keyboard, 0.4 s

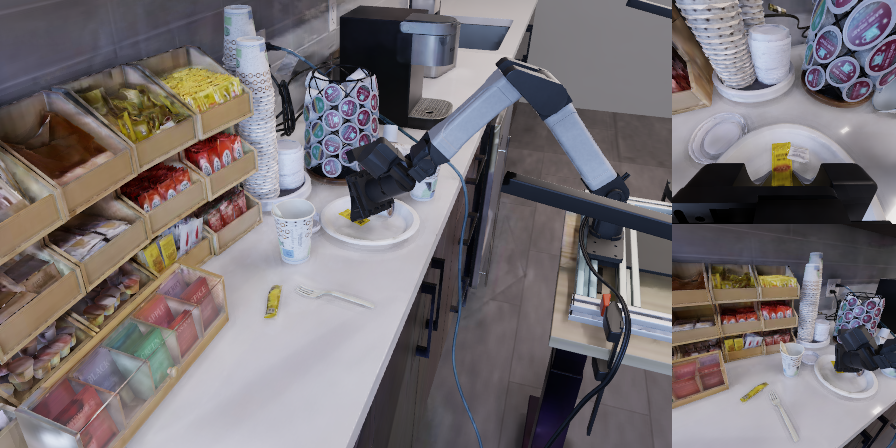R 52 667 1178, -54 57 62, 76 1 65, 29. Camera 681, 0 50 86, 100 0 0

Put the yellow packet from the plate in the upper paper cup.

> d7 r28 s3 k2 q2 l1 x2
